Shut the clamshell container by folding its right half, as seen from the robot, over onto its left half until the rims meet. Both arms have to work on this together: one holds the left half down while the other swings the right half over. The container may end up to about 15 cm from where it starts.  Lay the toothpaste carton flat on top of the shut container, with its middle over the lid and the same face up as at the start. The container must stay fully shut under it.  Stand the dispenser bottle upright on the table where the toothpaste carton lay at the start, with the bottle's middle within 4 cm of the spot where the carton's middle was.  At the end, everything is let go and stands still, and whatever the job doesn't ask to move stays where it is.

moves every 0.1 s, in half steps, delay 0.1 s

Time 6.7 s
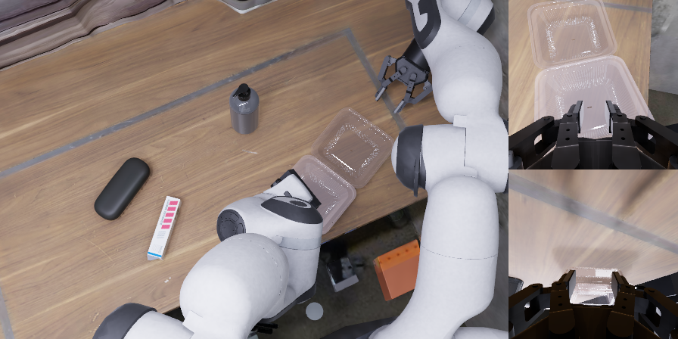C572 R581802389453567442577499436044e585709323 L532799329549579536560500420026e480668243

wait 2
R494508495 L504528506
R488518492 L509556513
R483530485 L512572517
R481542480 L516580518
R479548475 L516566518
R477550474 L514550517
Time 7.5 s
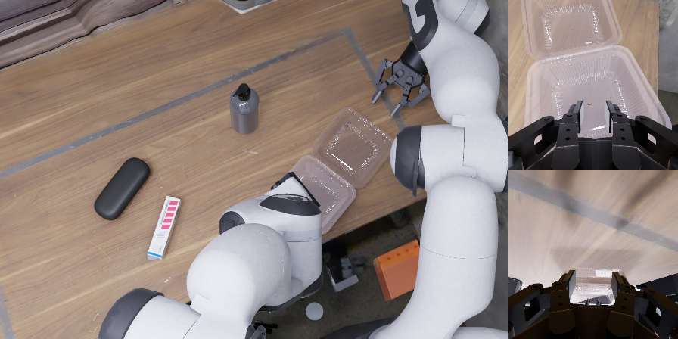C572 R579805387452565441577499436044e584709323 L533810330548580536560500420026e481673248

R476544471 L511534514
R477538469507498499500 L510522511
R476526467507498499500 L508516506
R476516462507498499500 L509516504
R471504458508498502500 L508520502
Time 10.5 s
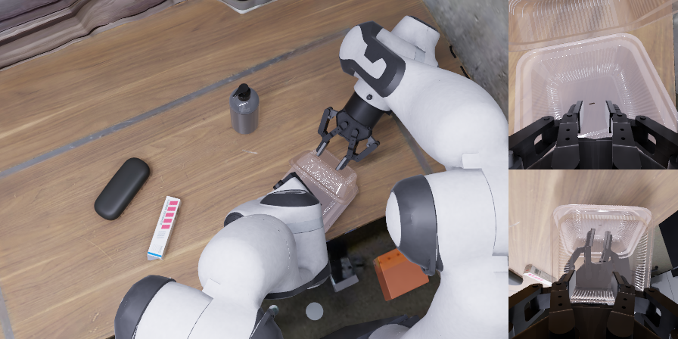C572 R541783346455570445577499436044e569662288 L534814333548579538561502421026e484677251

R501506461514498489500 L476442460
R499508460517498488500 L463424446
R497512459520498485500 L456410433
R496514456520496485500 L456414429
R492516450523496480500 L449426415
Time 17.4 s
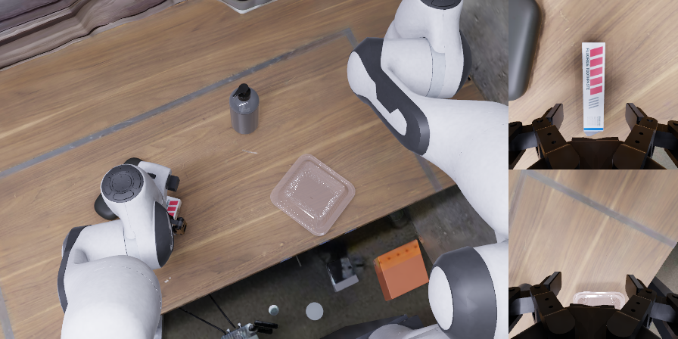C572 R568758378498600501574502433076e576651265 L448798313501600500597499475072e463657229

R515504505498490495500 L502510521
R512506497498490495500 L501510518
R511504494498490495500 L500508515
R512504492498490495500 L499508513
R512504492498490495500 L499506511
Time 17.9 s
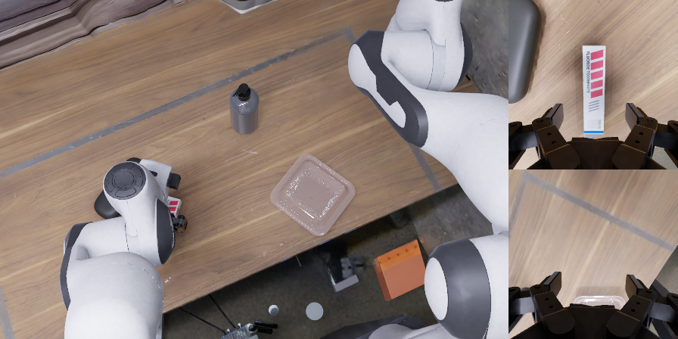C572 R569758379498600501574502433076e576652267 L448799314500600500597500474072e464658230

R510504492498490495500 L500504509
R510504492500490496500 L501504507
R510506492500490496500 L501502507
R510506492500490496500 L501502507
R510506492500490496500 L500502504
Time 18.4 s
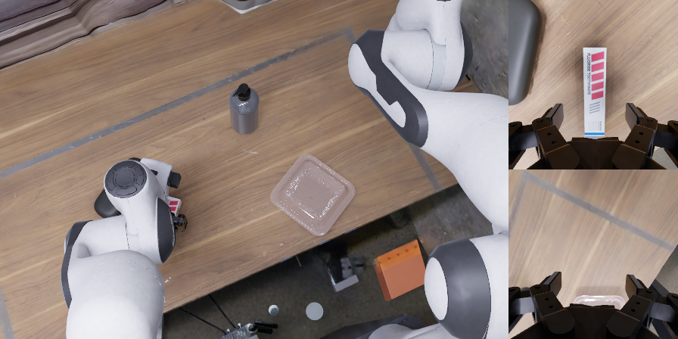C572 R569757379498600500574502433076e576652267 L448799315500600500597500474072e464658230

R510506492500490496500 L500502504
R510506492500490496500 L500504504
R510506493499490497500 L500504504
R506504492499494497500 L500504504
R503504493 L500502504
R501502494 L500502504
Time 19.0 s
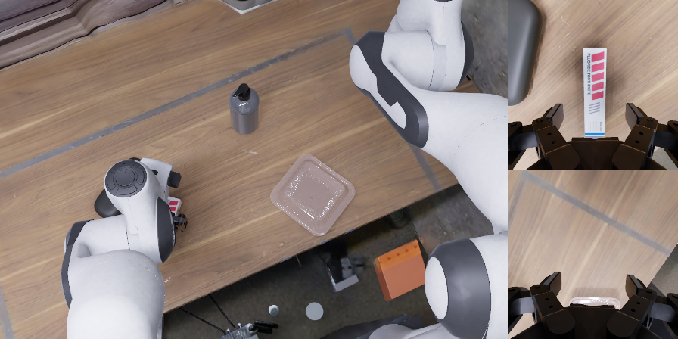C572 R570758379500600500577500436076e576652267 L448799315500600500597500474072e464658230

R498502495 L500502504
R498502495
R498502495
R498502495
R498502495
R498502495
R498502495
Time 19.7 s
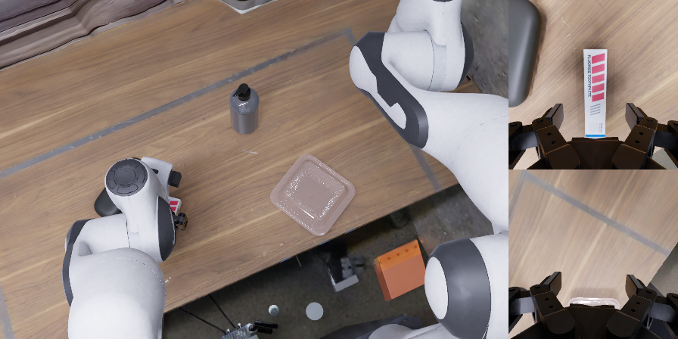C572 R571758379501600500577500436076e576652267 L448799316500600500597500474072e464658231

R497500497
hold
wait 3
L501520498
L503542497
L503542499
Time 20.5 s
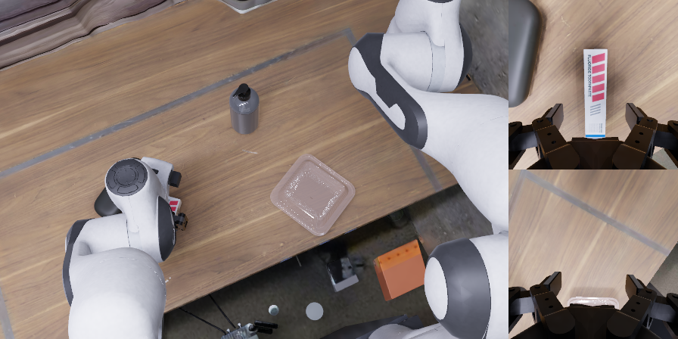C572 R570758378501600500577499436076e576652267 L448801315499600499597500474072e464659232

L504550502
L506550505
L507546508
L507534510
L506530511504502495500
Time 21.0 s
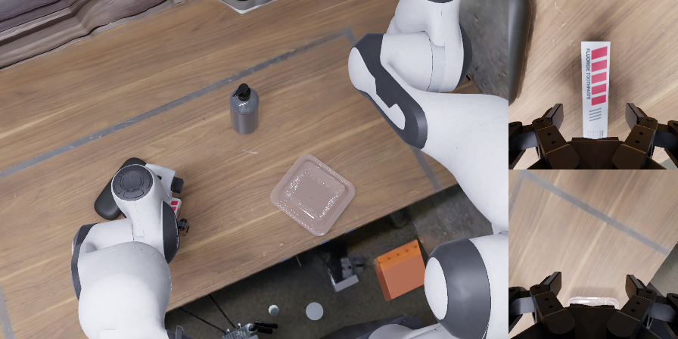C572 R570758378501600500577499436076e576652267 L448809314498600497597501475072e465662237

L504524511504502495500
L504524511506502496500
L502524510506502496500
L500524509506502496500
L500524509504504495500
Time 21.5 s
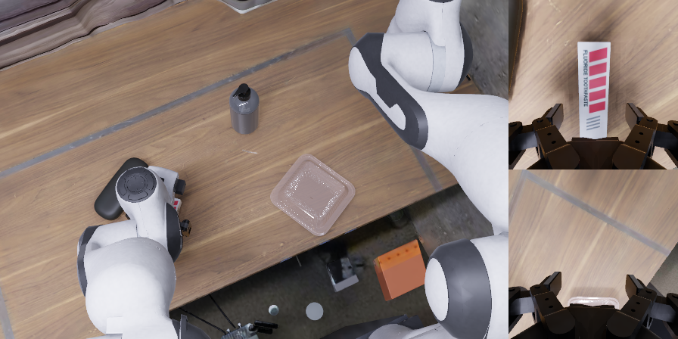C572 R570758378500600500577500436076e576652267 L449812314498600497597501475072e465664240

L500522509504504495500
L500516509504504495500
L500510509506502496500
L500506509506502496460
L500502509506502496460
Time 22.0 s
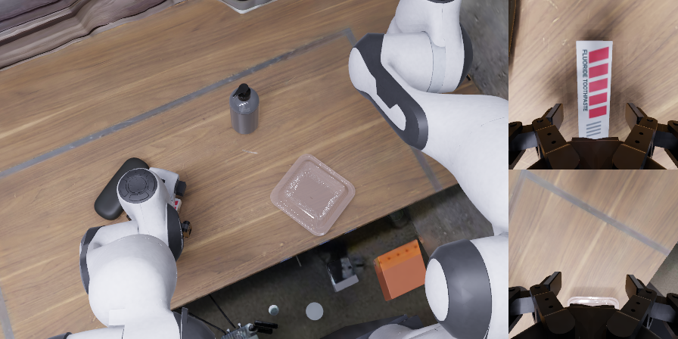C572 R570758378500600500577499436076e576652267 L448815314498600497597501475068e465665242

L501502507506502496460
L501502507506502496460
L501502507506502496460
L502502505504502495461
L502504505504502495470
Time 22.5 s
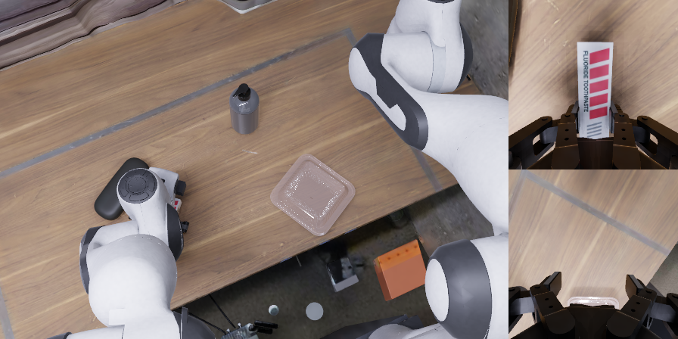C572 R570758378500600500577500436076e576652267 L448814315498600498597501475026e465666242

L502504505503502497474
L503504503503502497474
L503504503503502497474
L503504503
L503504503
L503504503
L501504503
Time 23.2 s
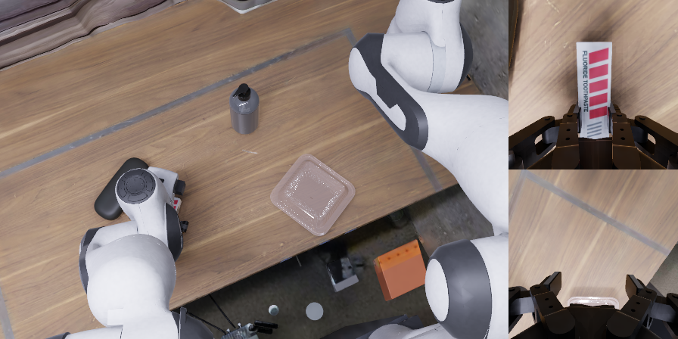C572 R570758378500600500577500436076e576652267 L448814315499600498597500475026e465665242

L502504501
L502504501
L502504501
L502504501
L502504501
L500504500
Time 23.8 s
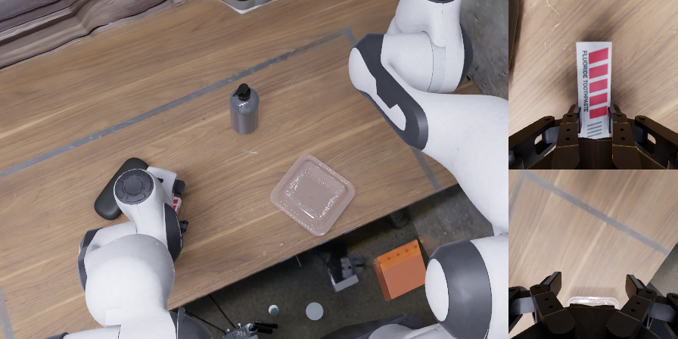C572 R570758378500600500577500436076e576652267 L449814315500600499597500475026e464665242

L501504498
L499504497
L507478499
L513454500
L533414504
L551376508
L578360508
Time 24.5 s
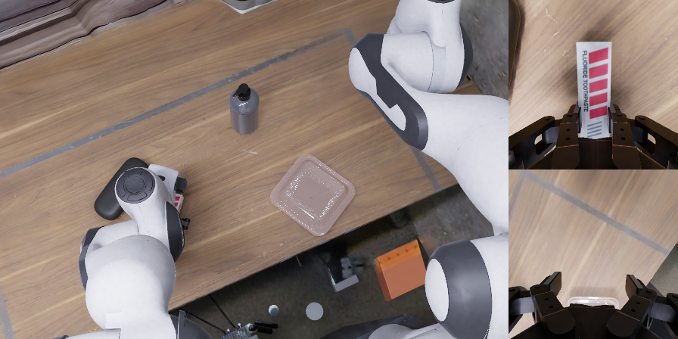C572 R570758378500600500577500436076e576652267 L452809317501600501596499473026e465663239

L595360509
L599390506
L594422502496496505490
L588448501496496505490
L554468497493496506490
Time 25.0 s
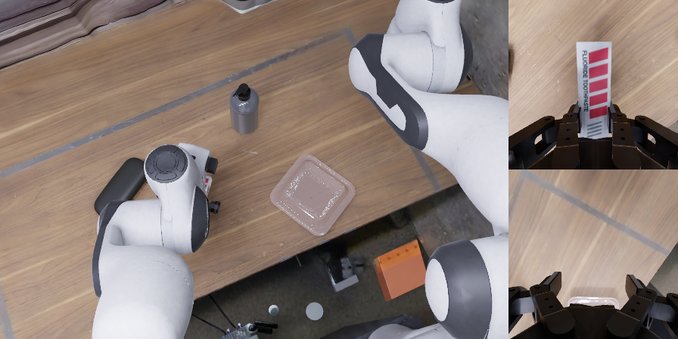C572 R570758378500600500577500436076e576652267 L472792322503600503596498472026e469657229

L554474498493496506490
L557476505493496506490
L570474510495496506490
L554480507495496506490
L559482510494496508490
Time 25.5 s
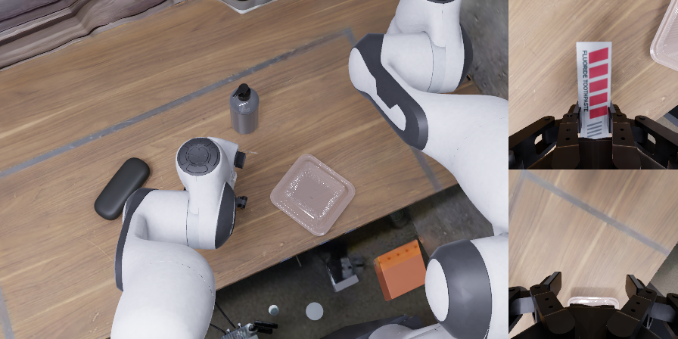C572 R570758378500600500577500436076e576652267 L485789324504600502596497472026e472657228

L563484512494496508490
L572482516494496508490
L553484514496496509490
L557484515496496509490
L559482516496494509490
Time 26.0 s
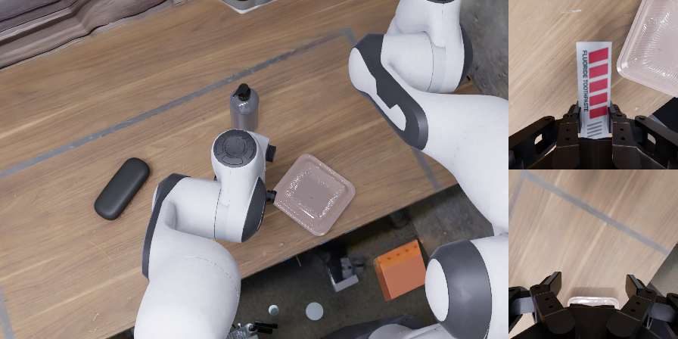C572 R570758378500600500577500436076e576652267 L499788326504600502596497472026e475659230

L570480519494494508490
L553482514496494509490
L557482515496496509490
L559484516496496509490
L568482520496496509490
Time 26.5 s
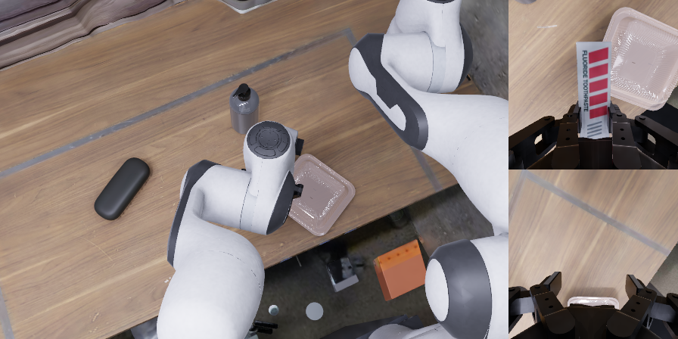C572 R570758378500600500577500436076e576652267 L512786329504600501596496472026e479661233

L550482516496496509490
L555484519498494510490
L559488521498494510490
L567488522497494512490
L549488518497496512490
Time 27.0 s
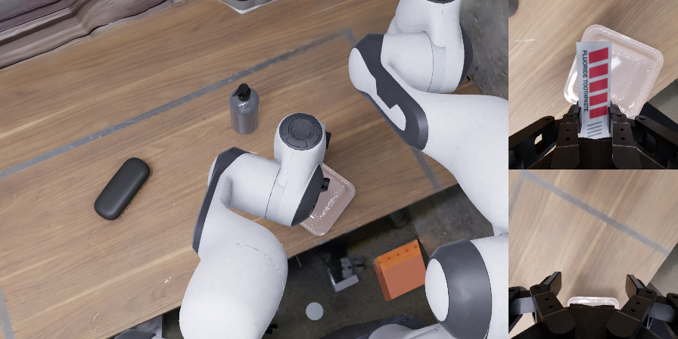C572 R570758378500600500577500436076e576652267 L526785332505600501596496472026e484664236

L539504516497496512490
L526518514498496510490
L518524513498494510490
L512522512499494511490
L506518511499494511490
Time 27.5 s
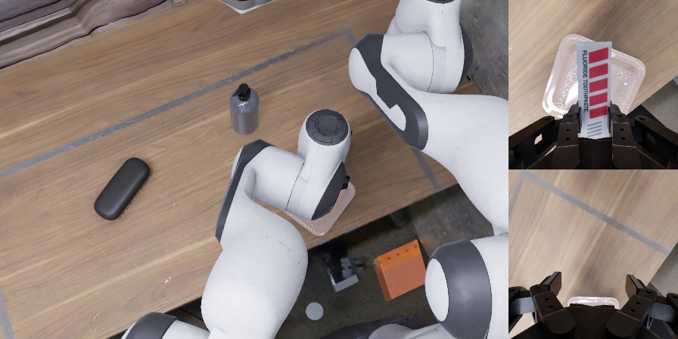C572 R570758378500600500577500436076e576652267 L535789333504600499596496472026e488668240

L501514512502496510490
L499510513502496510490
L497506512503496508490
L495506511503496508490
L494506508503496508490
